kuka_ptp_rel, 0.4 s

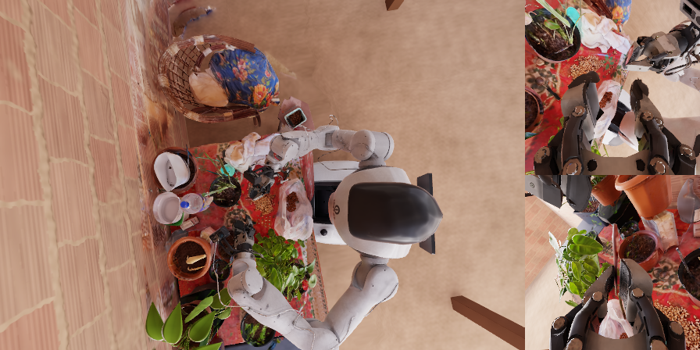R joints -63 -70 80 -119 -19 3 65, 446 -32 372, 48 85 -20, 68 -51 -53, 6. L joints -22 -46 2 -84 -45 -6 -62, 479 52 443, 8 -77 -63, -66 -52 55, 34. Camera 406 -52 1452, 1 -7 -100, -100 -2 0

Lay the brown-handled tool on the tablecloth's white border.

R: PTP_REL {A1 -0.04, A2 7.32, A3 2.14, A4 3.19, A5 7.68, A6 -11.28, A7 9.20}
R: GRIP(0.0)
L: PTP_REL {A1 0.37, A2 10.44, A3 -3.89, A4 -8.93, A5 -0.16, A6 1.41, A7 -3.64}
L: GRIP(34.9)
